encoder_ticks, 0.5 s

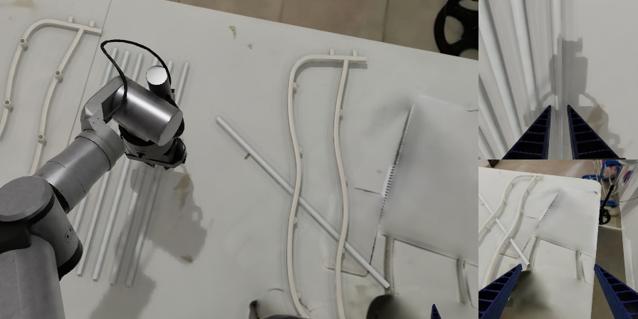R joints 50 -54 1 -132 -18 9 -68, 246 -318 152, 80 21 -56, 25 -97 -1, 103. L joints -54 39 -53 -52 65 71 69, 418 272 12, 0 0 -100, -1 -100 0, 25. Camera 134 47 1162, 27 6 -96, 21 -98 0
2613,1431,2057,546,1843,2146,1273,103,1437,2494,1446,1455,2792,2852,2830,25

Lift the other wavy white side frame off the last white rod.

2288,1509,2199,484,1854,2621,1303,71,1486,2666,1530,1221,2890,2897,2801,25
